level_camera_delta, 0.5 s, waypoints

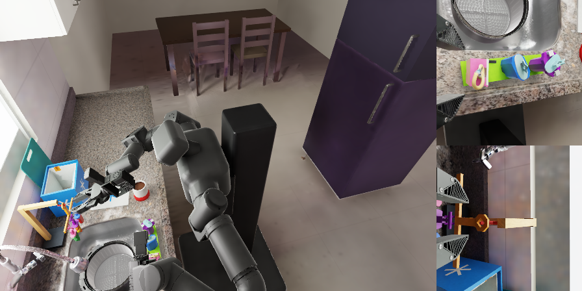R -601 934 627, -88 42 -21, -23 -1 97, 46. L -262 1038 426, -9 87 49, 98 0 19, 63. Camera 1164, 0 69 73, 100 0 0

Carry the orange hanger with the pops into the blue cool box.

R459520490495500499499 L500499501500500500499
